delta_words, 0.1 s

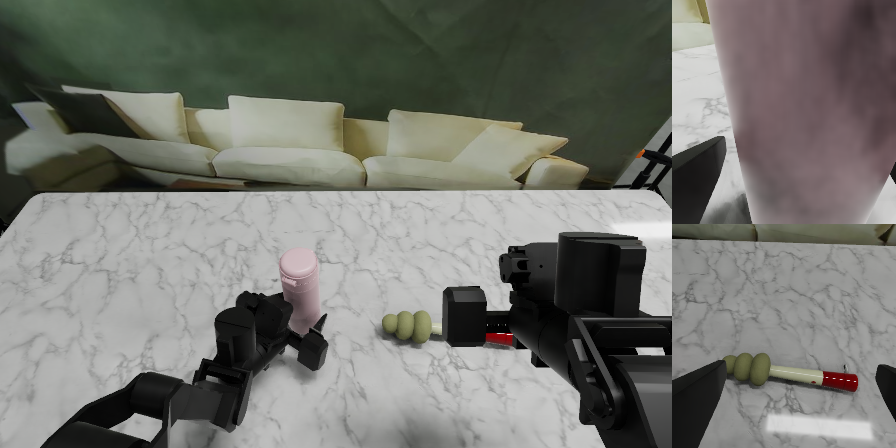R 212 434 276, 0 66 75, 100 -1 1, 86. L -60 661 398, 53 28 80, 83 1 -55, 85. Camera 707, 0 73 68, 100 0 0

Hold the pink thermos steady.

R open 1 L right 0 close 2
